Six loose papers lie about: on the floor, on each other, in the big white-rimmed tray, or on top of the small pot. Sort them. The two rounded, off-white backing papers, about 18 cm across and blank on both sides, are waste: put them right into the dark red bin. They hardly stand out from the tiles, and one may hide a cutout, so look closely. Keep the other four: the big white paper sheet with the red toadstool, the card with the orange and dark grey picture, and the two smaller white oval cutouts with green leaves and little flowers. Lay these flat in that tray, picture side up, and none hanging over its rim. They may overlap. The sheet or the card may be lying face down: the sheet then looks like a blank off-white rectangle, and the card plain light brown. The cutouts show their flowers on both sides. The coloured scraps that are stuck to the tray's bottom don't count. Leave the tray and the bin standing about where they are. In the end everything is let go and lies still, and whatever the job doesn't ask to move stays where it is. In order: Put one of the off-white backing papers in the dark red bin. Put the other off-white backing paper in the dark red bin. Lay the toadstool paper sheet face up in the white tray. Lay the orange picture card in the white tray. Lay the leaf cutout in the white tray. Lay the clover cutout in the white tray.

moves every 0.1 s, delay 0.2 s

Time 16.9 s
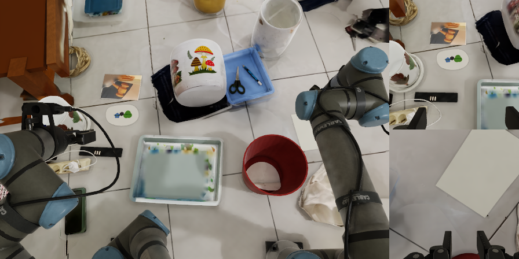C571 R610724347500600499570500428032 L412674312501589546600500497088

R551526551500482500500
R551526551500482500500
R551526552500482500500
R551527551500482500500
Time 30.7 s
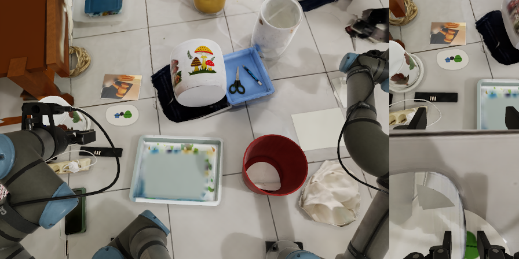C571 R683778393500600500599500513032 L412674312501589546600500497088

R499499499499499500468
R501499499500500500482
R500500499500500500490
R500501499500500500490
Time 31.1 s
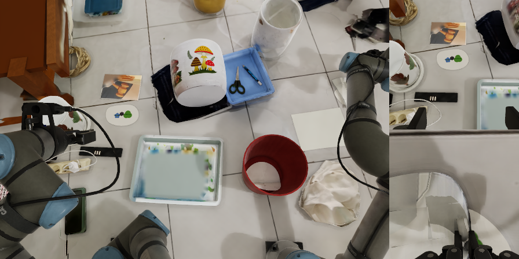C571 R682777392500600500599500513010 L412674312501589546600500497088

R500499499500500501490
hold
hold
hold
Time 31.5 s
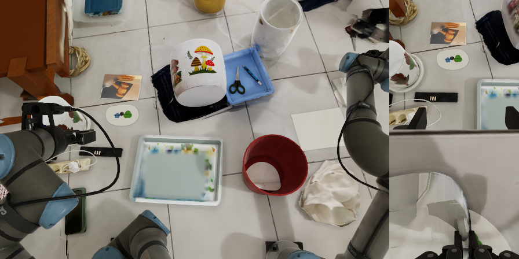C571 R682777392500600500599500513010 L412674312501589546600500497088

hold
hold
hold
hold
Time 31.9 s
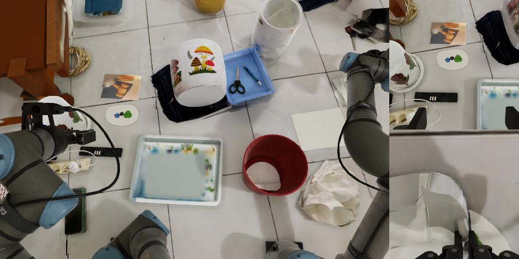C571 R682777392500600500599500513010 L412674312501589546600500497088

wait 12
R499493500
R497486500
R493467499
R489452500
R486439500
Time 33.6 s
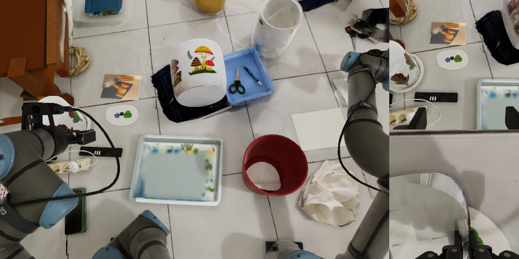C571 R682775392499600499599501513010 L412674312501589546600500497088

R484435501
R482430500
R480427500
R481432499
